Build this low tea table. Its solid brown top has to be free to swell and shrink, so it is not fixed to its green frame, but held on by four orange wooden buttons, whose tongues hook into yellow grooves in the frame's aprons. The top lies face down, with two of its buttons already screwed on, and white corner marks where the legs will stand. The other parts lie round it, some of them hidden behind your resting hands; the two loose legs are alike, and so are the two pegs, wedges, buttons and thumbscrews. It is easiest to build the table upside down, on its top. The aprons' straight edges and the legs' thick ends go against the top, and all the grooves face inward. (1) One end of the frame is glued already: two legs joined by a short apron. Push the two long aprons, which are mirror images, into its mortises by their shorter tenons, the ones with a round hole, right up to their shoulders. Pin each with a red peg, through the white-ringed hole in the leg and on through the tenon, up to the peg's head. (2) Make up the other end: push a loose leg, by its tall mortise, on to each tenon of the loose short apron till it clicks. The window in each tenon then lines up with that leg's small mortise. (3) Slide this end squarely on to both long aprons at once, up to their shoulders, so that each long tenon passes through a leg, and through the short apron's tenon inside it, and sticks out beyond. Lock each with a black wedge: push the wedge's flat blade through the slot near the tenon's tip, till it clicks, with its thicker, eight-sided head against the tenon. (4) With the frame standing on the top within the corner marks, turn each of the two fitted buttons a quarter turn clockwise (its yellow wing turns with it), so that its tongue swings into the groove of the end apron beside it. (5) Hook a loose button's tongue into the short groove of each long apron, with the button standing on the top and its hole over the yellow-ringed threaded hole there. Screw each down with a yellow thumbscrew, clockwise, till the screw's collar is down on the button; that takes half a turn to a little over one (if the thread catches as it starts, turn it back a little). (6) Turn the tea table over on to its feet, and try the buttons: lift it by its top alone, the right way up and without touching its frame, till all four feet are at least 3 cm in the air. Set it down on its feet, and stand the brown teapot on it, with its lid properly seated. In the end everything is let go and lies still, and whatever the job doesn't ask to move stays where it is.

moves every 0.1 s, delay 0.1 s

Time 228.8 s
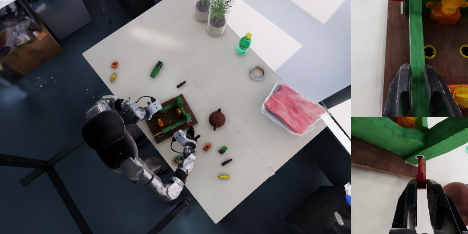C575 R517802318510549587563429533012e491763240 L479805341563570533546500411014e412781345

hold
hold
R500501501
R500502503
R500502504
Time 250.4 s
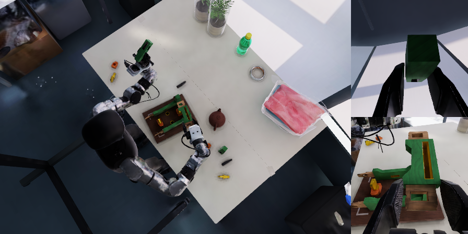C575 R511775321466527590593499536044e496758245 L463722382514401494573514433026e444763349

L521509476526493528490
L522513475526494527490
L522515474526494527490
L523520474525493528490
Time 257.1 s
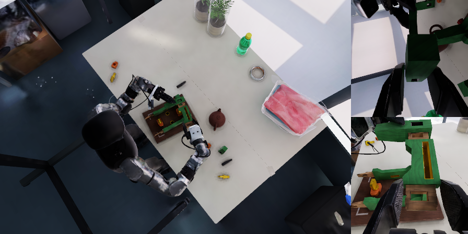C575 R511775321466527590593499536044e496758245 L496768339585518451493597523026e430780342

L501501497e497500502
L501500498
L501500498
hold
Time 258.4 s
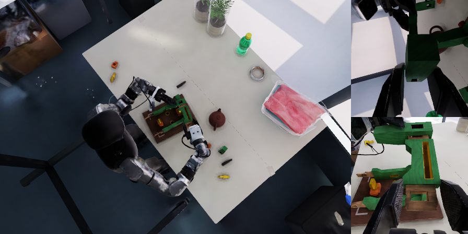C575 R511775321466527590594500535044e496758245 L498768337586519452492597523026e430781341

R497498504 L502502492
R497498504 L501501493
R497498505 L502502492
R496498505 L502502492
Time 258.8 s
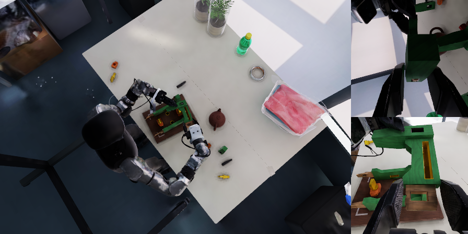C575 R511775321466527590594500535044e496758245 L498769336586519452492597523026e430782339

R496498505 L501502492
R496496505 L501500493
R497496503 L499499495
R498497500 L498498498
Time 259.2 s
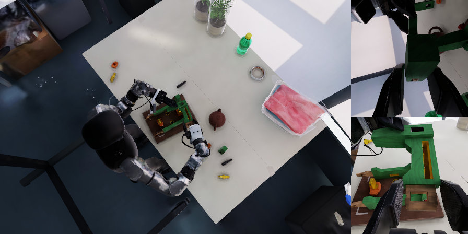C575 R511776321467529590594501534044e496758245 L499769336586519453491597523026e430782339

R498497499 L498498499
R498497500 L499498498500503500490
R499498500 L500498498
R499498500 L500499498
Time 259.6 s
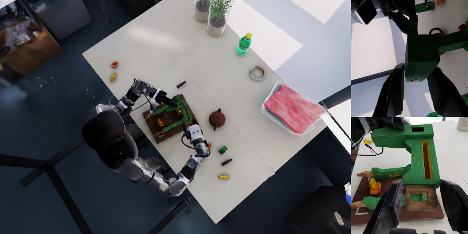C575 R511775321466528590594500535044e496758245 L498769335585519452492597524026e430782339

R499498500 L499499498
R499498500 L499499498
R499498501
R500498501
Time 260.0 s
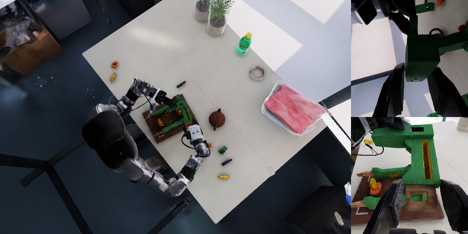C575 R511775321466528590594500535044e496759245 L498769335585519451492597524026e430782339

hold
hold
hold
R500499501500499500514
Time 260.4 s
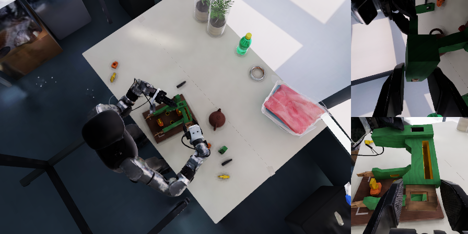C575 R511775321466527590594500535044e496759245 L498769335585519451492597523026e430782339

R500499501500499500514
R500499501500500500511
R500503498 L501500503
R500503498 L501500504
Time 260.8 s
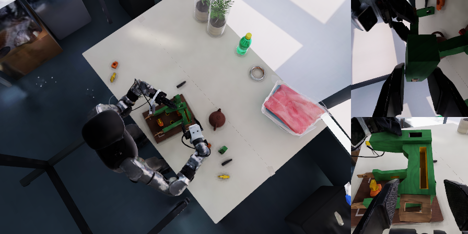C575 R511774321465526590593499536056e496758245 L498769333584519449493597525026e430782339

L501500503
L500501502
R505497487 L500501502
R509493475
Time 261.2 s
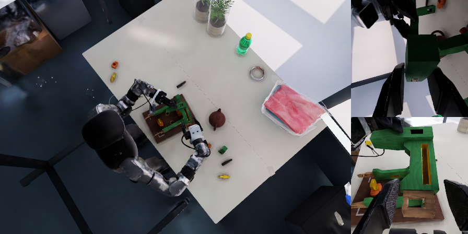C575 R511775320466527590593500536056e496758244 L498769334584519449493597524026e430782339

R525491466500511500500
R537491464500521500500
R548500464499531500500
R553505467499535500500
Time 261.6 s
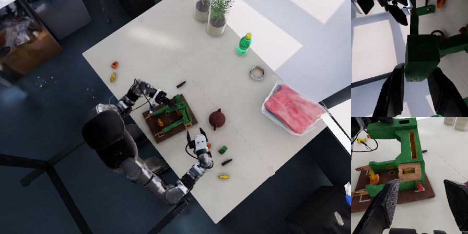C575 R520775308480530593598502520056e493755237 L498769334584519450493597524026e430782339

R552513464498537500500
R550519460498537499500
R543525456497536499500
R539526455498536498500
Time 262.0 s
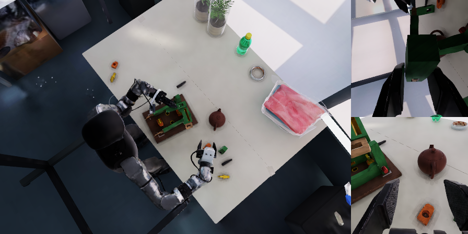C575 R536782295521535591597503476056e488754231 L498769334584519450492597524026e430782339

R533528460498533499500
R529528466498531499500
R527523486498523499500
R525521501498515499500
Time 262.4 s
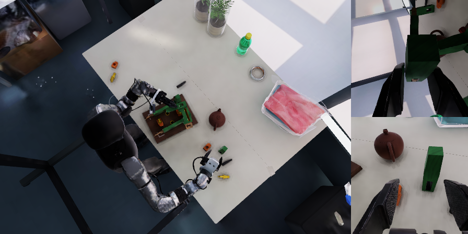C575 R548792283554537575581502441056e484758229 L498769334584519450492597524026e430782339

R516515505497507500500
R505514497496504502500
R499509495496501501500
R499505497
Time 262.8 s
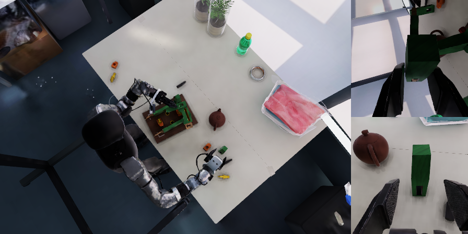C575 R553795284562537570574501433056e486762233 L498769334584519450492597524026e430782339

R499504498
R499504498
R500503498
R500502498
